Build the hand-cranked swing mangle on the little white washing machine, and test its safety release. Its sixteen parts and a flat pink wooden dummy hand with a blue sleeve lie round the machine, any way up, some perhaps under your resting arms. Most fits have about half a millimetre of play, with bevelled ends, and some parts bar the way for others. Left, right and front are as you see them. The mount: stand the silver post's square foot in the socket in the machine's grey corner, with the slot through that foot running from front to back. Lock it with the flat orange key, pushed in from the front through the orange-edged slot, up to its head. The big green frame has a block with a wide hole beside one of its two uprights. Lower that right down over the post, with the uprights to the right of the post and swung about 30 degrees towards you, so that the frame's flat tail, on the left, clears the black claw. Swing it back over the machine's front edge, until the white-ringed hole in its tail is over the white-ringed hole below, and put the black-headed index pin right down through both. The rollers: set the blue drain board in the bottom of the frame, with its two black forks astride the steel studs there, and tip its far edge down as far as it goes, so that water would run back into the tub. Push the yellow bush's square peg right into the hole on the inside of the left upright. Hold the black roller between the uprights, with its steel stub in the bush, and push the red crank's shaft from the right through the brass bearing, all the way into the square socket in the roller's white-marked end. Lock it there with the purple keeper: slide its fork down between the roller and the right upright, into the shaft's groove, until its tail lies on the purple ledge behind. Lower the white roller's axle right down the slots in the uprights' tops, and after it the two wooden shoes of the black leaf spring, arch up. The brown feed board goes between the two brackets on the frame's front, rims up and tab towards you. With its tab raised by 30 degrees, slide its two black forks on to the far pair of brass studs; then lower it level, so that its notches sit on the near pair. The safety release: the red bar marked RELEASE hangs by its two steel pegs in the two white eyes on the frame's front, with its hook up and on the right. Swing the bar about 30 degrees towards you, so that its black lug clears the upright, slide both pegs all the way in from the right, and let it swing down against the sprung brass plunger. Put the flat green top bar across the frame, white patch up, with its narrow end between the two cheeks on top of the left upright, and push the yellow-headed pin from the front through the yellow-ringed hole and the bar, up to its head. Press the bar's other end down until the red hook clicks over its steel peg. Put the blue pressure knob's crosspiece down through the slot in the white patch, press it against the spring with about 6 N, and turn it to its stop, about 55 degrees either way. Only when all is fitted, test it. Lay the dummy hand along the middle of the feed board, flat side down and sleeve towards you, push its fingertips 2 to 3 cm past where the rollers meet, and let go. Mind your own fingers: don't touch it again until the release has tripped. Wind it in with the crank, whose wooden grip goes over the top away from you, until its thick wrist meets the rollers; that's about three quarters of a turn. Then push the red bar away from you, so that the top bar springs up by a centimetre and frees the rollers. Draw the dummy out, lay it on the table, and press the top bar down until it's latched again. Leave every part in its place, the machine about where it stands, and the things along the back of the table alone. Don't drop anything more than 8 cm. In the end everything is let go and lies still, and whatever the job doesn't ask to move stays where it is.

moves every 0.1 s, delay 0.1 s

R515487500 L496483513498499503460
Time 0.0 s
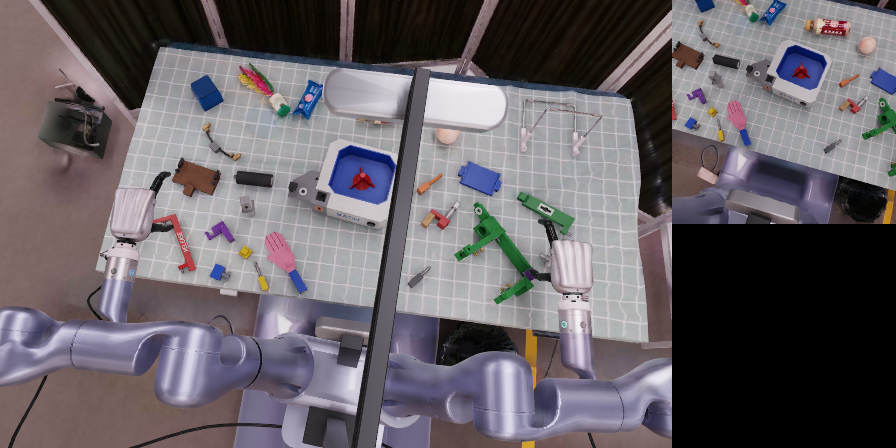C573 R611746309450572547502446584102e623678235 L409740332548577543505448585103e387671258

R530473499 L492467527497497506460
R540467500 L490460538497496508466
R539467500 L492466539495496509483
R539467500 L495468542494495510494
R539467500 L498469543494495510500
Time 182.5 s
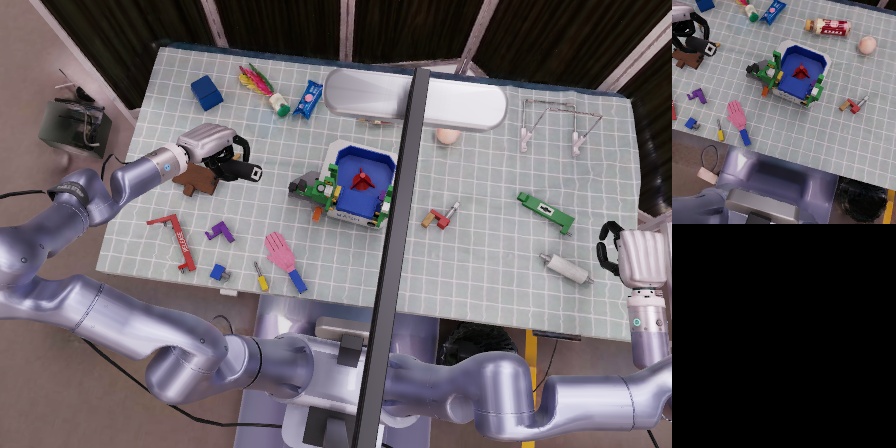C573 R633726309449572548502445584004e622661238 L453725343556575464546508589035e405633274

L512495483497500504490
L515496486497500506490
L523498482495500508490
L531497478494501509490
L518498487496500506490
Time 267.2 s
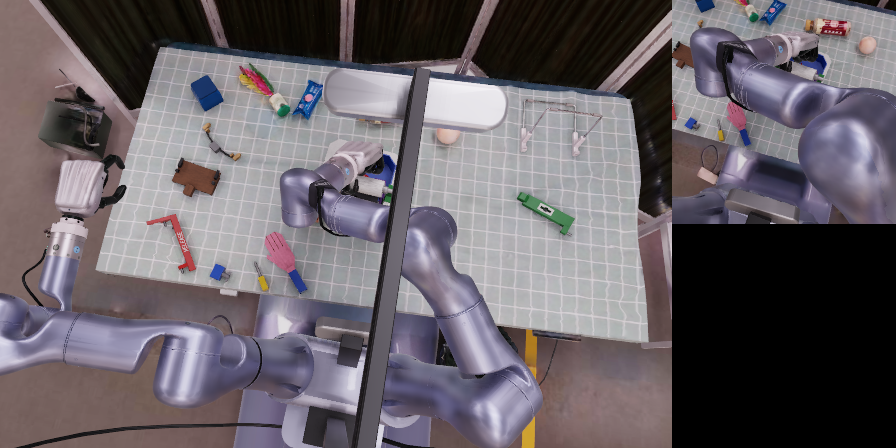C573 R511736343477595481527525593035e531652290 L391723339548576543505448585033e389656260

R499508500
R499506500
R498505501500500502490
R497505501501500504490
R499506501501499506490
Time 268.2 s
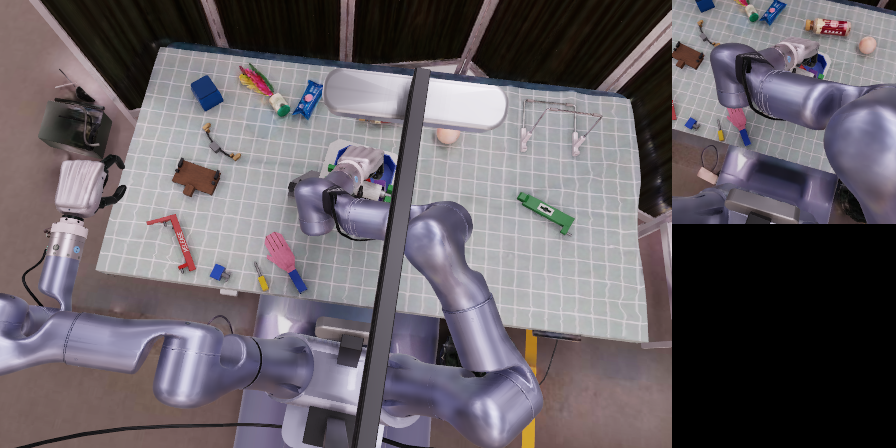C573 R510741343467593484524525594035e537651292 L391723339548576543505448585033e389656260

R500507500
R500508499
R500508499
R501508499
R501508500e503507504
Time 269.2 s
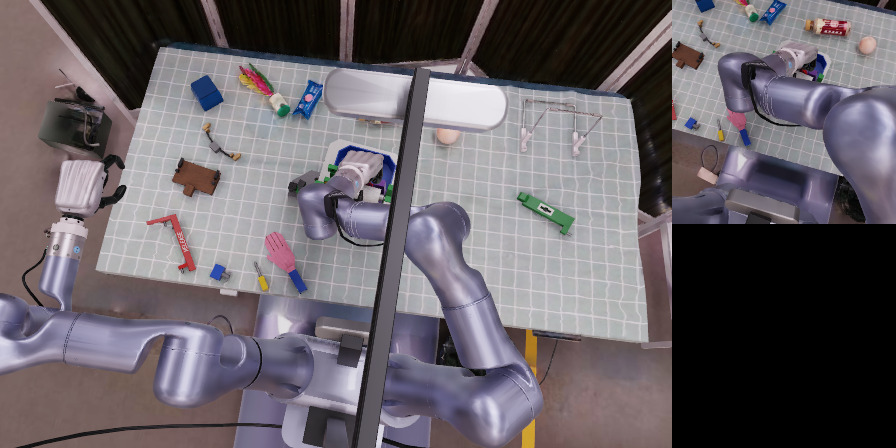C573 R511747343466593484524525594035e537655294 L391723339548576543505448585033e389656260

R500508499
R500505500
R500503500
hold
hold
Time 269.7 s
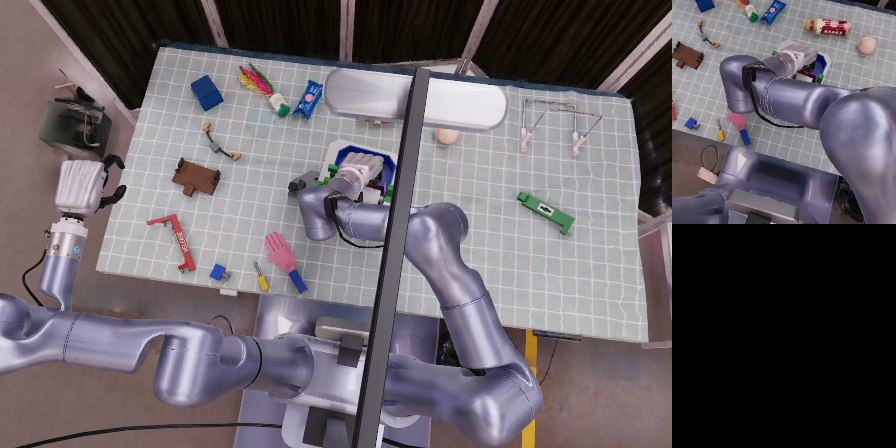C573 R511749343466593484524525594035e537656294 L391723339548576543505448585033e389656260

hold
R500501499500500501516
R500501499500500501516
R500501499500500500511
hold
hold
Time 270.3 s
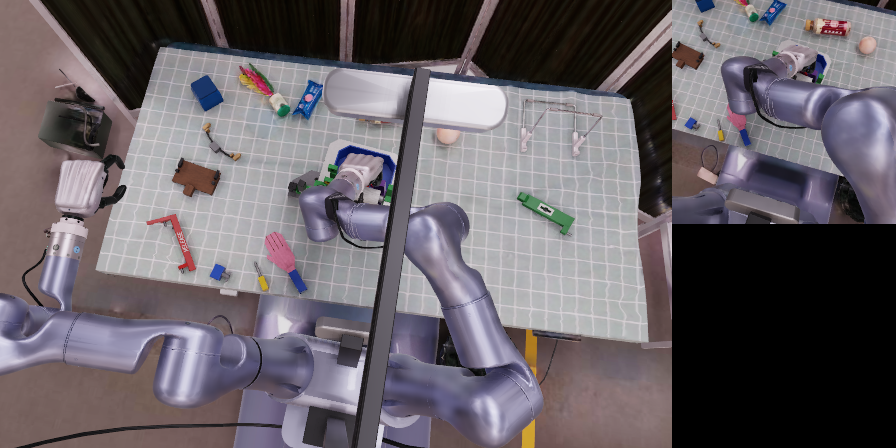C573 R511750343465592484523525594038e537656294 L391723339548576543505448585033e389656261

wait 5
R501493503 L507511508498501505486
R502487505 L513522517496503509486
R501483507 L518526520496504508494
R500488504 L511518513497503505500
R506487507501499501500 L511518513497503506500
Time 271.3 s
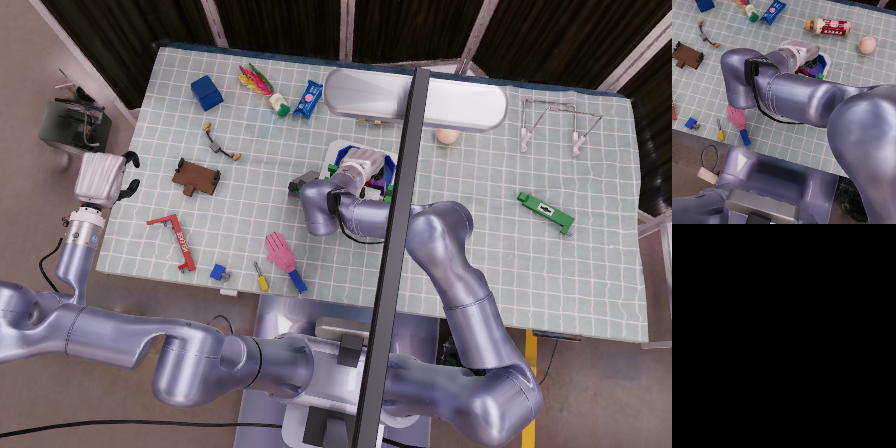C573 R511745345466593484524525594038e539653294 L397731346541583538514453587025e389659266

R513485510502497500500 L513523517496503509500
R517482514503497500500 L518527520495503509500
R512488509 L512518513497502506500
R517491512504497500500 L512518513497503505500
R524491515506494500500 L513522517496503508500
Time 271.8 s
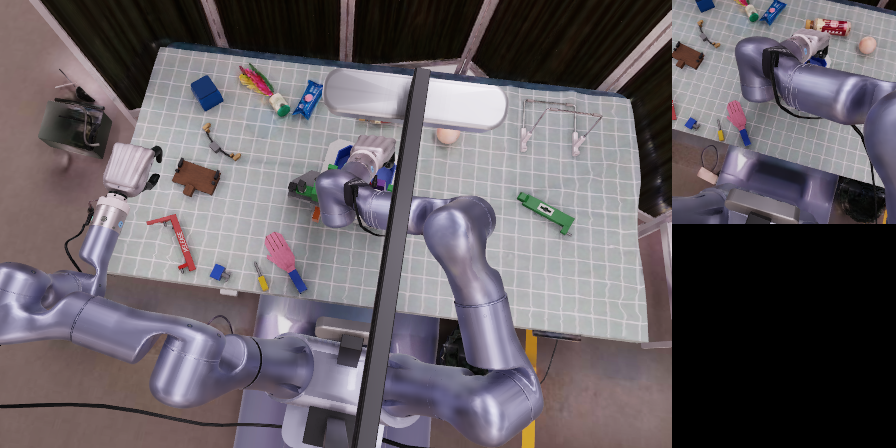C573 R517739349466593486520521596038e545649294 L402741353531590531524461589025e391662272

R532489518507493499500 L517526520496504510500
R521492512505495499500 L512518513497502506500
R520493511505494500500 L512518513497502506500
R522491514507492500500e531495499 L513523517496503509500
R531489517509492499500 L518527520496504509500
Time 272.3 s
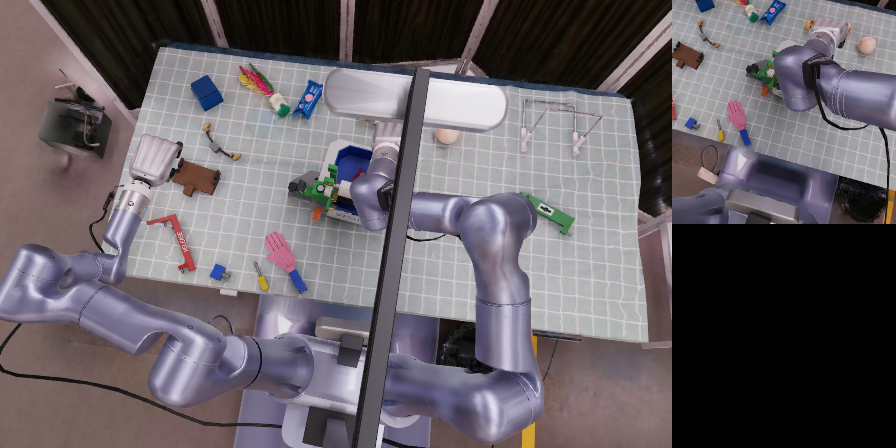C573 R528735357468594493509510599038e556644294 L408751361518595525534471589025e393667279

R519493510506495500500 L512518514497502506500
R518493507505494499500 L512518513497502506500
R518491508507492499500 L513522517496503508500
R524490510508492499500 L518527519495504509500
R516495506505494499500 L512518513497503506500
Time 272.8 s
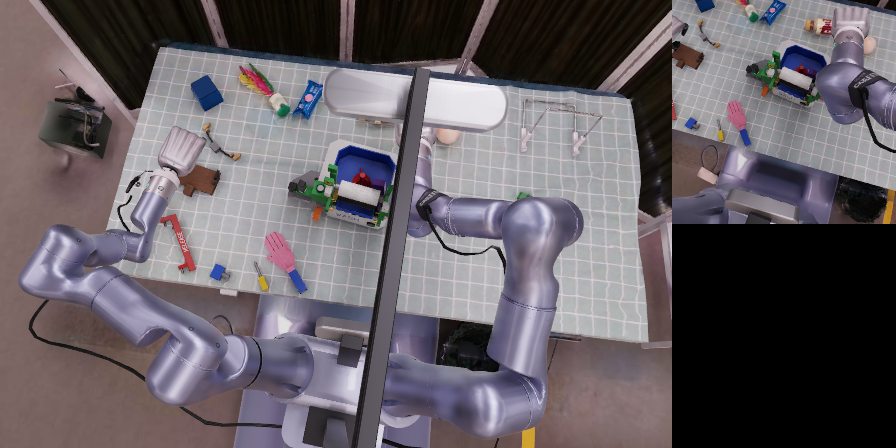C573 R539730363469595502496497600038e570643292 L415763370504598518543482589024e398672288

R518493505507492499500 L506507504
R520488505511488499500
R524487502513488498500
R520488498513487498500
R514489493513487499500
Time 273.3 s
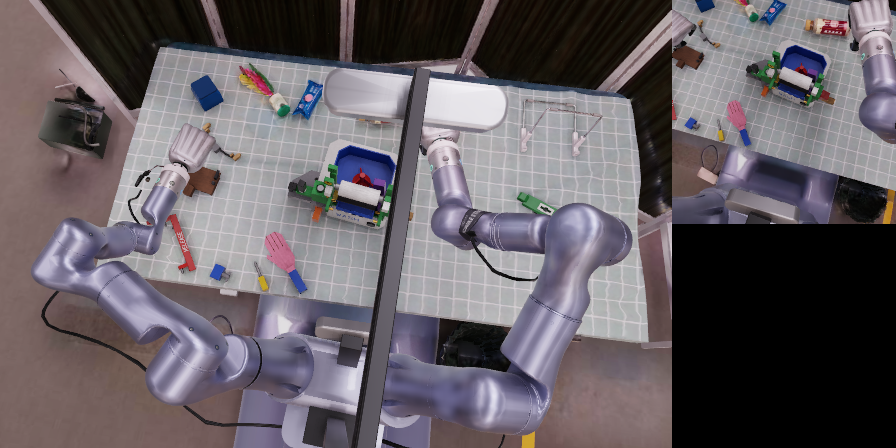C573 R547724366469594514477479595038e585645288 L418766372502599516545485588024e401674291

R511490489513487499500
R504491483513487498500
R500491480514487498500
R493492475513487499500
R490494471513487499500
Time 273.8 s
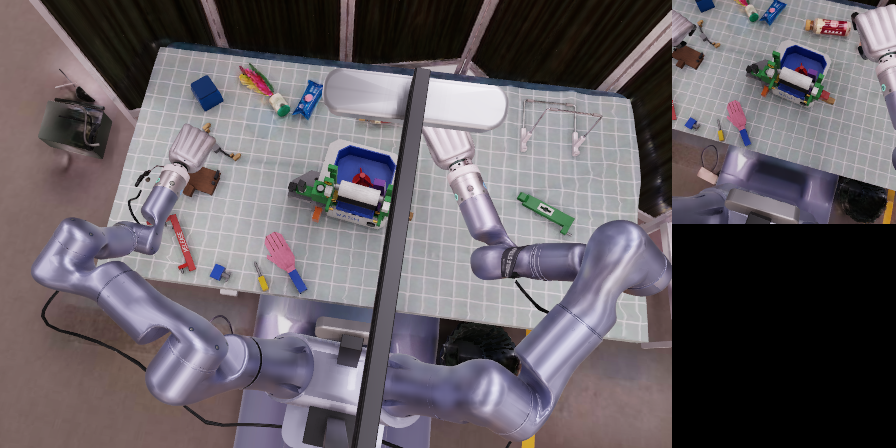C573 R549718359466589529455457578038e600652281 L418766372502599516545485588024e401674291

R485495469512488499500
R484496469511489499500
R486497476508492500500
R486498477507493500500
R482497473508492500500
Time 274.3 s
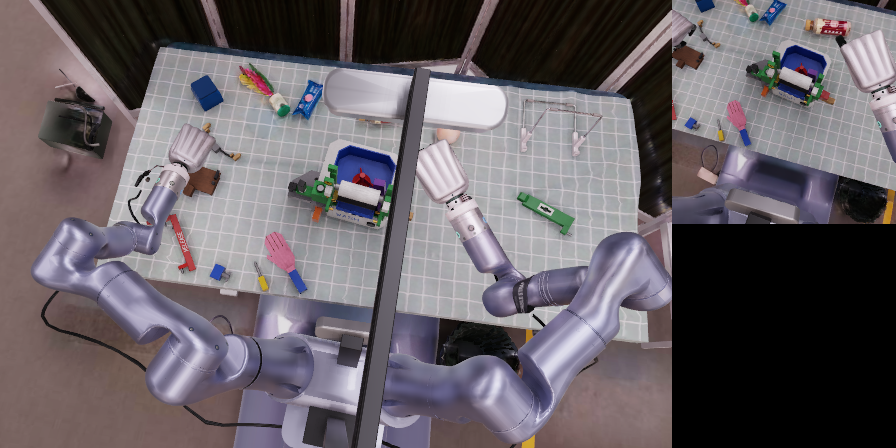C573 R541715345461583539440445558039e607662279 L418766372502599516545485588024e401674291

R480497471508491500500
R480498471507492501500
R479499471507492500500
R477499470507492500500
R486499481504495501500
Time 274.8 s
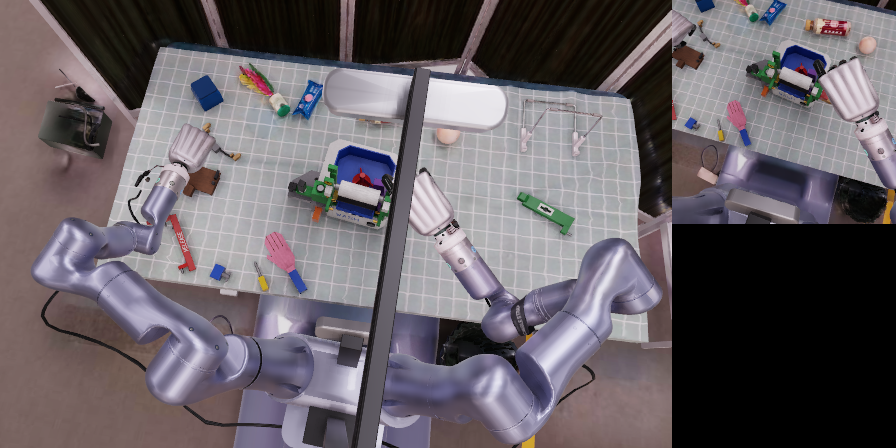C573 R531714330456577545432438539039e608671278 L418766372502599516545485588024e401674291

R485499481504495501500
R481499477506494500500
R477499473506493500500
R485500482504496500500
R487500485502496501500
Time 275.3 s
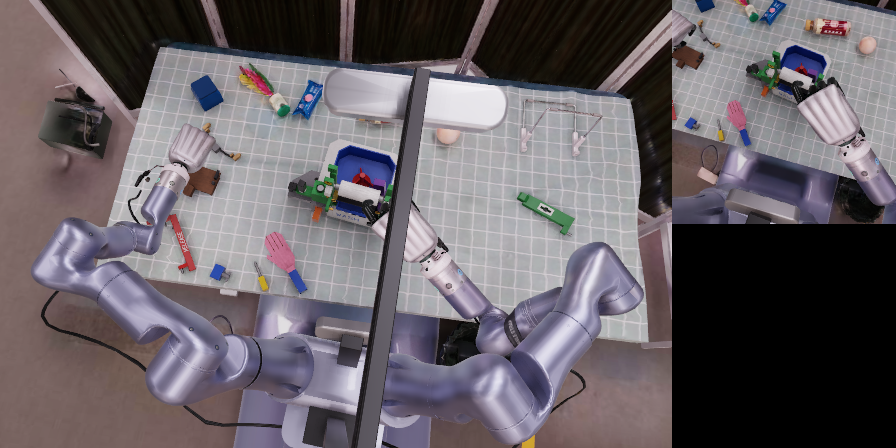C573 R522713319451573548428435526039e607680279 L418766372502599516545485588024e401674291

R487500486503497500500
R487500487503497500500
R489501489501497501500
R491501492501498500500
R493501494502499500500
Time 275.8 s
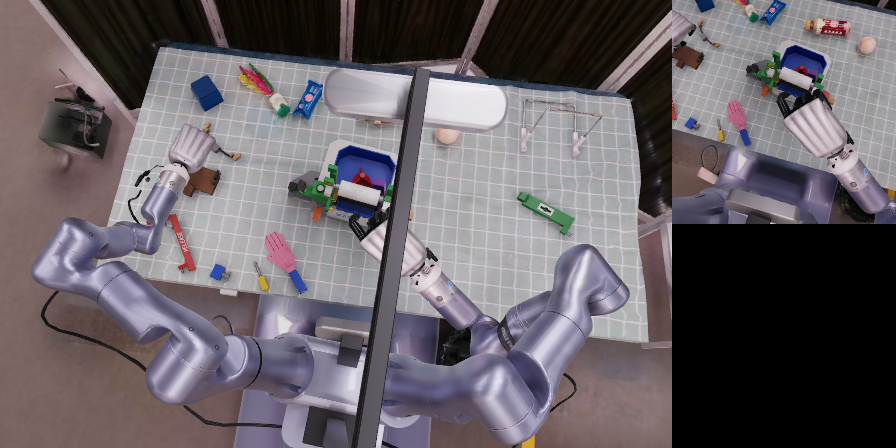C573 R516713314448570549428434519039e605685280 L418766372502599516545485588024e401674291

R494501494501498500500e501507496
R495501495e502505496
R496500495501499500500
R495499495
R496500496501499500500
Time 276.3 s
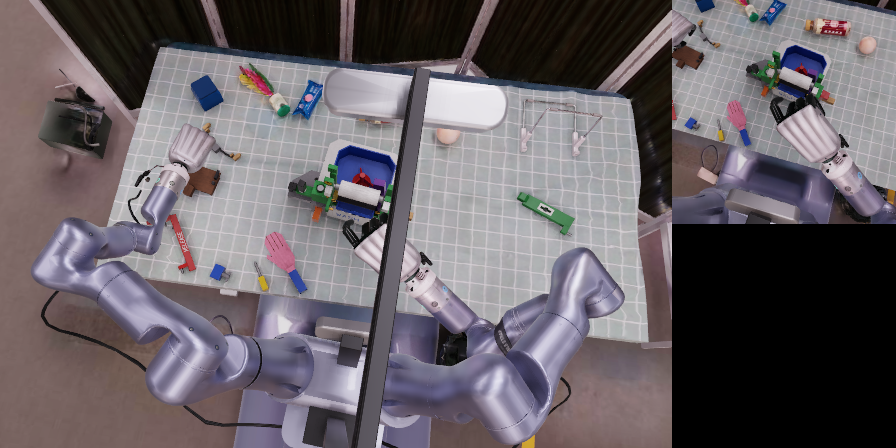C573 R513713311447569549427433516039e605688279 L418766372502599516545485588024e401674291

R498501498
hold
hold
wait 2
L506511508498501504500
L513522516497503508500
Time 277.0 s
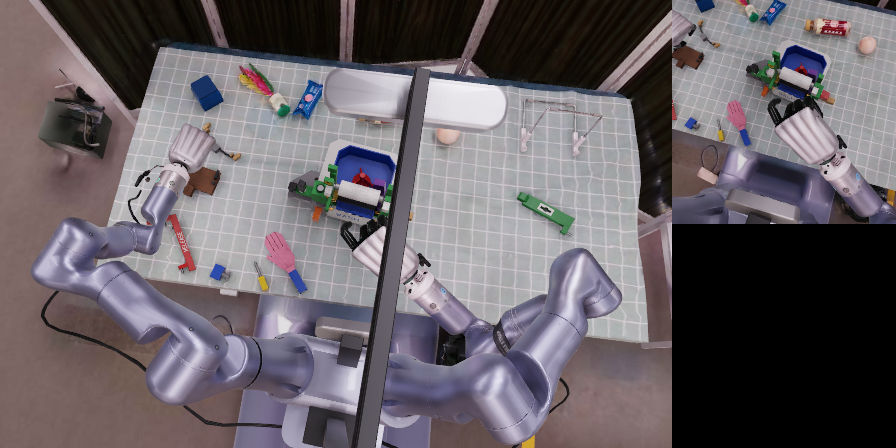C573 R513713310447569549427433515039e605689279 L417766373500599516545486588024e401675292

L520528519496504509500
L513520511497503506500
L513520511497502506500
L512525515496503508500
L518526514496503507500
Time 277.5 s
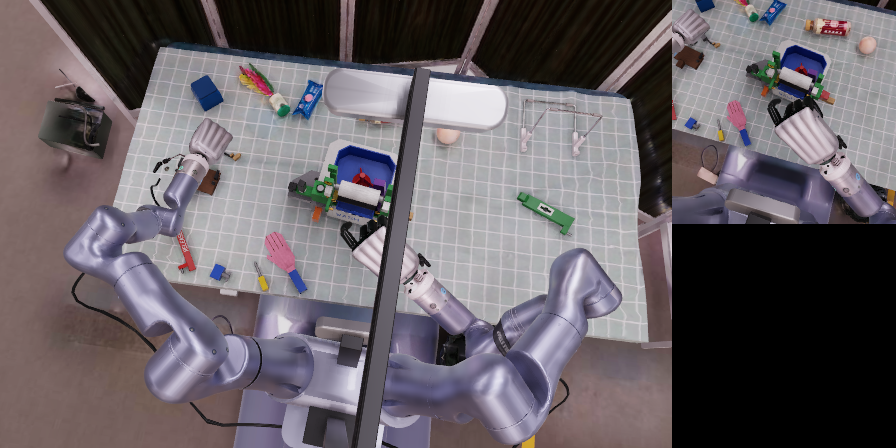C573 R513713310447569549427433515039e605689279 L424779382485598510551499586024e410682299

L512521511497502506500
L508513505498501503500
L502512502
L499514501
L499515499
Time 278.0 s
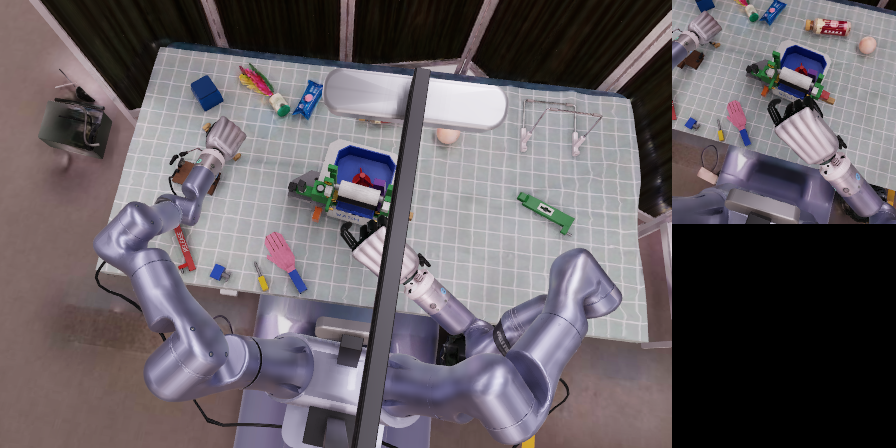C573 R513713310447569549427433515039e605689279 L427785386480598508552504585024e416688302

L499513498
L499510498
L500509498
L500509499
L500510499
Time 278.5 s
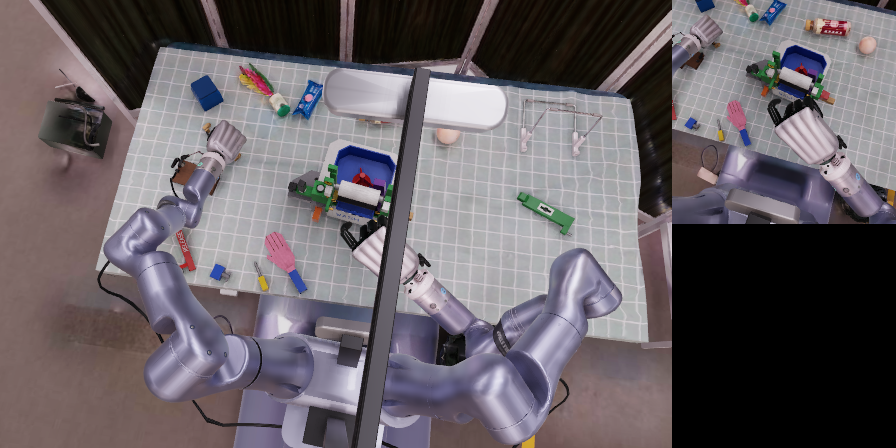C573 R513713310447569549427433515039e605689279 L426790386480598508552504585024e418694302

L499510498
L500507498
L501503498
L501502498500501500479
L501501499500501500479
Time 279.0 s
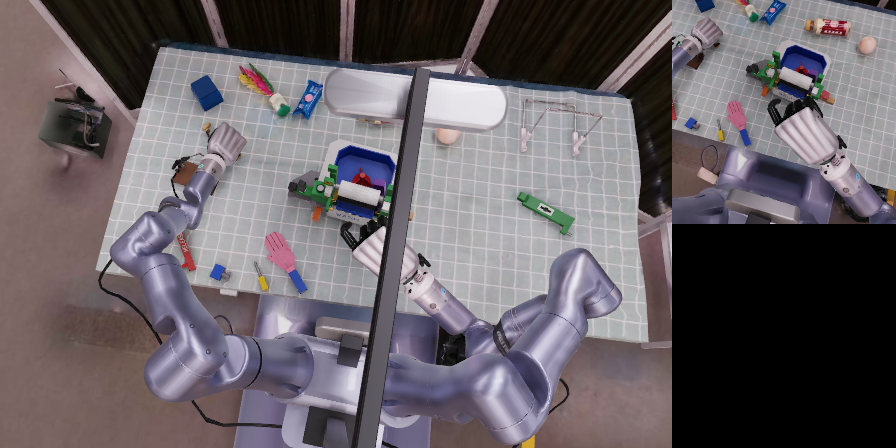C573 R513713310447569549427433515039e605689279 L426792386480598508553504585004e419696301

hold
L501501499
L501501499
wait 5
R500500500500500500494 L500486500
R500500500500500500494 L500471500
L497473505
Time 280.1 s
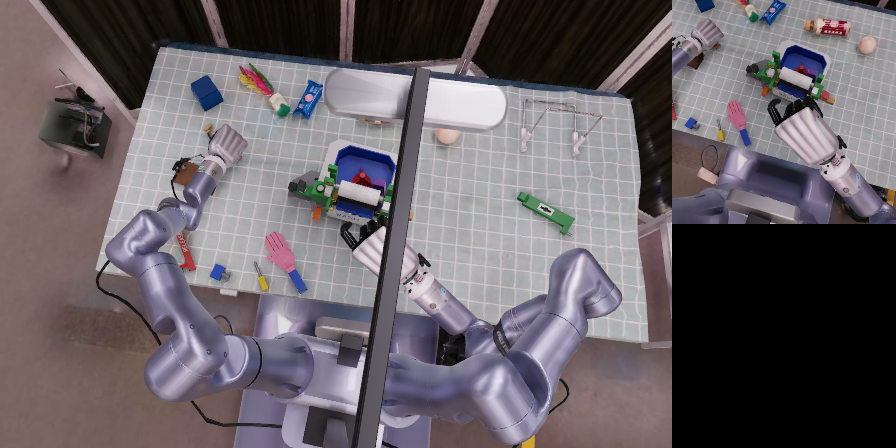C573 R513713310447569549427433515039e605689279 L426790384480598507554506584003e418693302

L500475500500496499500
L505473489497494498500
L512466492495490495500
L515465496494487494500
L517473497495489495500
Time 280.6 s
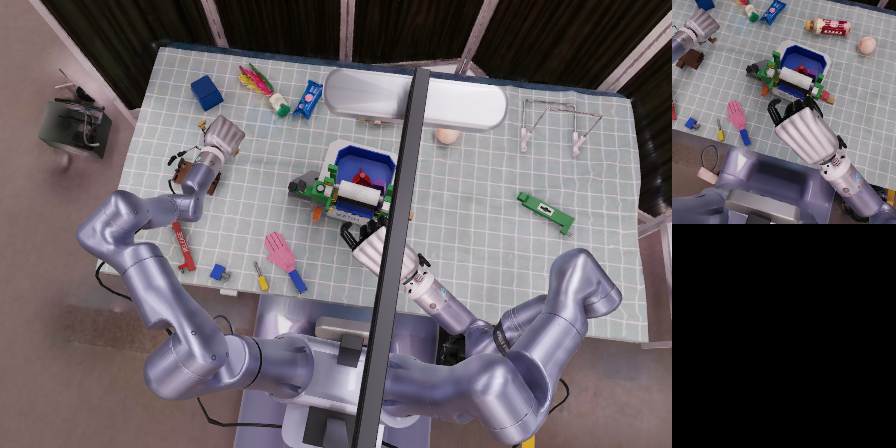C573 R513713310447569549427433515039e605689279 L429776381482598500545508589003e415676304

L517475495495489495500
L518474491494487495500
L518475495495489496500
L518476494495490496500
L520476489494488495500
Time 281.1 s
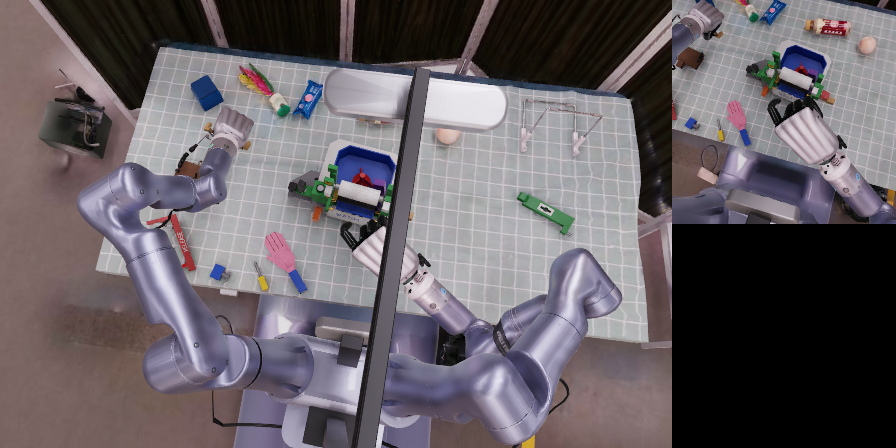C573 R513713310447569549427433515039e605689279 L438764377492599487528515595003e425658308

L521477490494489495500
L521478489494490496500
L523477487494489496500
L524478488495489495500
L524479487495489495500
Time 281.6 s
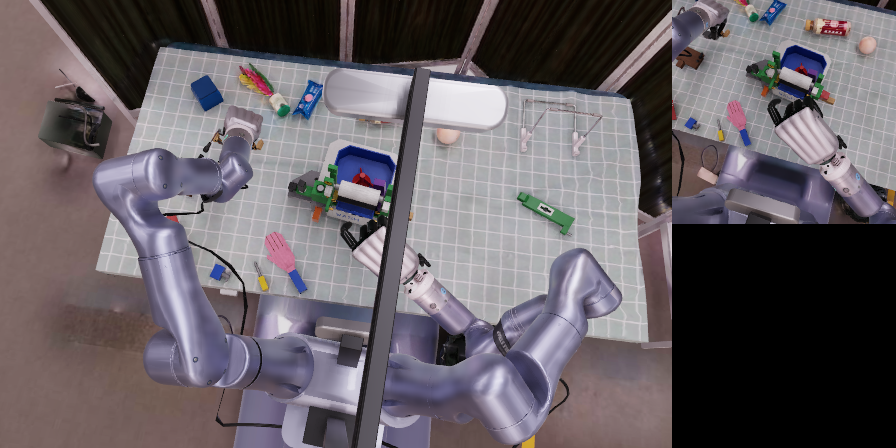C573 R513713310447569549427433515039e605689279 L449753371503597476510524597003e439643308

L525479484494489495500
L527479484494489494500
L527480484495489495500
L527481484495489495500
L528481483494489494500
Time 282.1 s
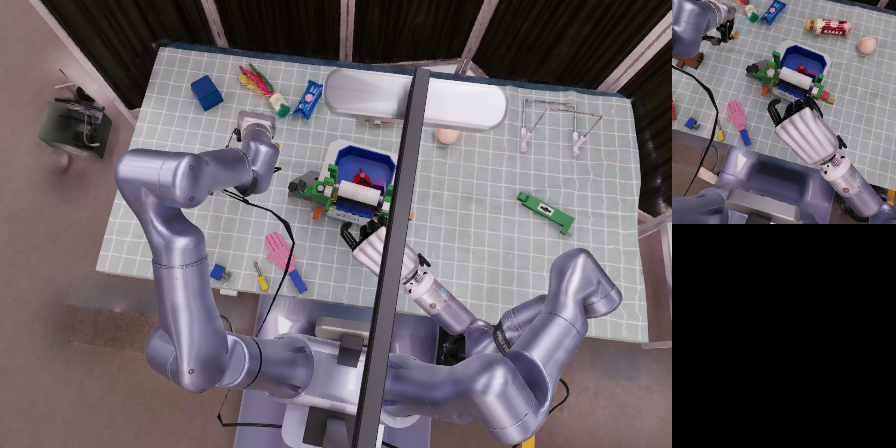C573 R513713310447569549427433515039e605689279 L461744362515593467494534594003e451633303

L518487490497492496500
L519488489497492496500
L523486484496491496500
L530482481495490494500
L520488488496493497500
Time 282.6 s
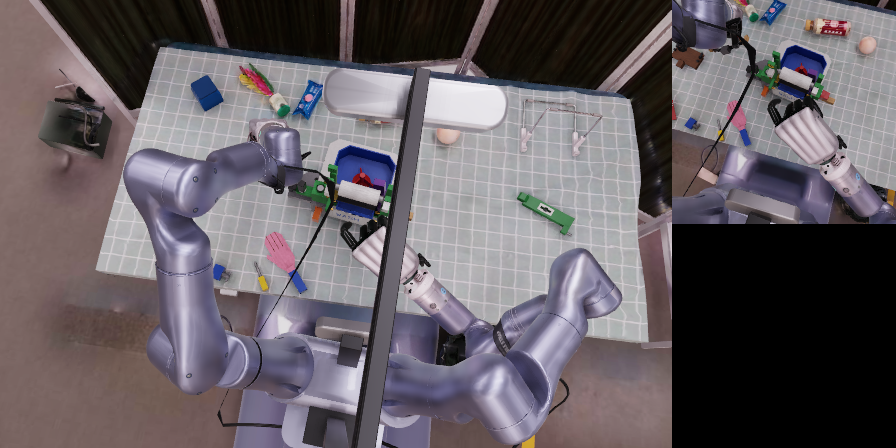C573 R513713310447569549427433515039e605689279 L473736354528588463481543588003e455629299

L519489488497493497500
L524488482495492496500
L530485479494491495500
L520489486496493497500
L519491484496494497500
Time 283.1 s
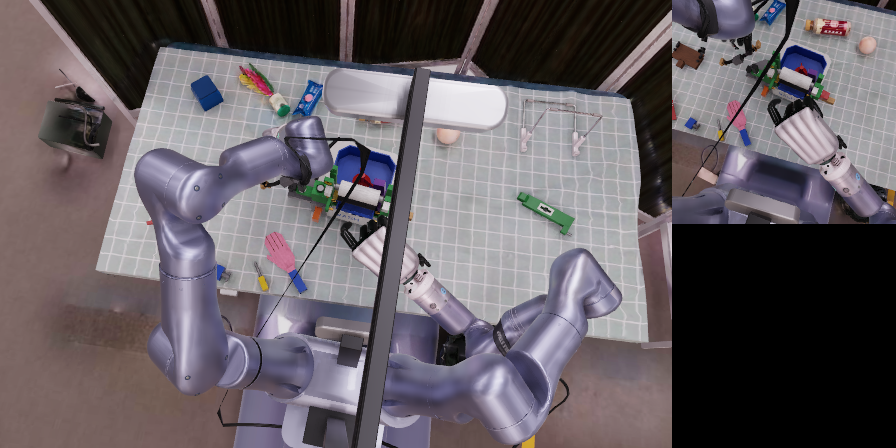C573 R513713310447569549427433515039e605689279 L483731347538584461472550582003e458628298

L523489480496492496500
L530487477495491495500
L521491484496494497500e504502501
L520492484496494497500
L522490481495492497500
